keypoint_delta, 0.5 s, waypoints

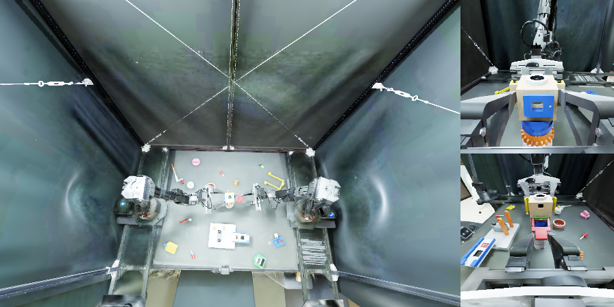R 107 1117 244, -98 21 -7, -7 2 100, 25. L 4 1073 237, 100 0 7, 7 0 -100, 52. Camera 1252, 3 90 43, 100 -3 0

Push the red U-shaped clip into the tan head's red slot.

R507492500502510512503509489 L498505501499506511501506488
